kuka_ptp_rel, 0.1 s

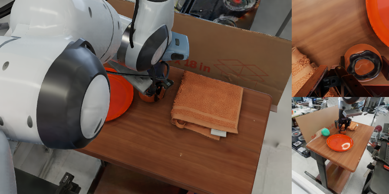R joints 15 40 -11 -101 12 139 19, 653 57 25, -2 2 -100, 37 93 1, 59. Camera 98 -184 874, 52 24 -82, 42 -91 0

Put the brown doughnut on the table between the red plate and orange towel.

PTP_REL {A1 -0.04, A2 0.01, A3 0.01, A4 0.05, A5 0.03, A6 -0.05, A7 -0.05}
GRIP(19.2)
